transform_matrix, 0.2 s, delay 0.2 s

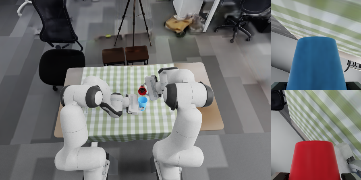R 512 -117 182, 7 93 -37, -66 -23 -71, 58. L 410 -98 118, -4 -99 -16, 94 1 -34, 64. Camera -95 -43 1261, 49 -1 -87, -4 -100 -2
right matrix: 0.746 -0.662 0.074 0.512 -0.299 -0.233 0.926 -0.117 -0.596 -0.712 -0.371 0.182; gripper: 0.058
left matrix: -0.335 0.941 -0.044 0.410 0.167 0.013 -0.986 -0.098 -0.927 -0.337 -0.162 0.118; gripper: 0.064

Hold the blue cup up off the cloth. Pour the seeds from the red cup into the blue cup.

right matrix: 0.748 -0.660 0.076 0.517 -0.293 -0.225 0.929 -0.118 -0.596 -0.717 -0.362 0.183; gripper: 0.055
left matrix: -0.336 0.940 -0.052 0.411 0.155 0.001 -0.988 -0.098 -0.929 -0.340 -0.146 0.121; gripper: 0.060
